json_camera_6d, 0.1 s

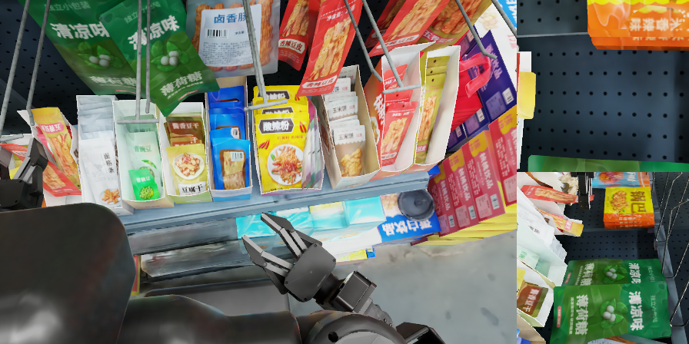R 0 94 523, -77 -60 22, 64 -71 28, 38. L -415 -41 577, -11 -89 45, 99 -10 5, 45. Camera 753, 1 -35 -94
{"right": {"position": [0.000, 0.094, 0.523], "rotation": [0.010, -0.357, -0.934, 0.643, -0.713, 0.280], "gripper": 0.038}, "left": {"position": [-0.415, -0.041, 0.577], "rotation": [-0.003, -0.449, -0.894, 0.994, -0.101, 0.047], "gripper": 0.045}}

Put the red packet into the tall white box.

{"right": {"position": [0.000, 0.094, 0.523], "rotation": [0.010, -0.358, -0.934, 0.644, -0.712, 0.280], "gripper": 0.040}, "left": {"position": [-0.417, -0.044, 0.594], "rotation": [-0.005, -0.471, -0.882, 0.994, -0.100, 0.048], "gripper": 0.000}}
